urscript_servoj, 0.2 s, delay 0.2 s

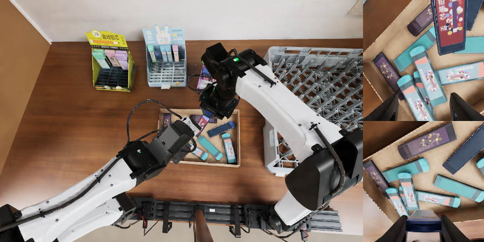R joints 31 107 96 -73 -12 59, 306 -25 167, 0 24 -97, -46 -86 -21, 30. L joints -48 66 43 -36 -16 3, 228 75 132, 54 -17 -82, -63 -73 -27, 44. Camera 40 10 750, 37 9 -93, 5 -100 -7
servoj([0.5422, 1.8747, 1.6837, -1.2660, -0.2009, 1.0273]) # right
rq_move(173) # right
servoj([-0.8378, 1.1544, 0.7436, -0.6225, -0.2824, 0.0566]) # left
rq_move(134) # left

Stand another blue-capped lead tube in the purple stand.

servoj([0.6096, 1.8164, 1.7608, -1.2379, 0.1676, 1.0036]) # right
rq_move(200) # right
servoj([-0.6475, 1.3800, 0.9259, -0.7462, -0.0725, 0.3337]) # left
rq_move(137) # left
